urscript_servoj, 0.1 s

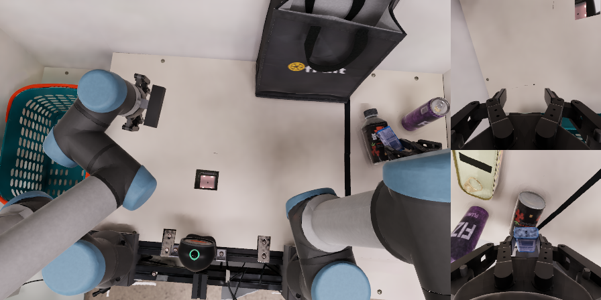R joints -253 -85 145 -142 -54 75, 356 -495 122, 53 28 -80, -49 87 -2, 37. L joints -216 -103 137 -136 -81 64, 402 198 186, 25 0 -97, -95 17 -25, 65. Camera 112 -39 1019, 22 2 -98, 7 -100 0
servoj([-4.4157, -1.4829, 2.5232, -2.4717, -0.9430, 1.3079]) # right
rq_move(144) # right
servoj([-3.7775, -1.8035, 2.3994, -2.3705, -1.4215, 1.1196]) # left
rq_move(60) # left

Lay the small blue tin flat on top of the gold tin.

servoj([-4.6642, -1.4123, 2.5440, -2.5915, -0.8420, 1.3884]) # right
rq_move(254) # right
servoj([-3.7768, -1.8009, 2.3980, -2.3723, -1.4210, 1.1196]) # left
rq_move(61) # left
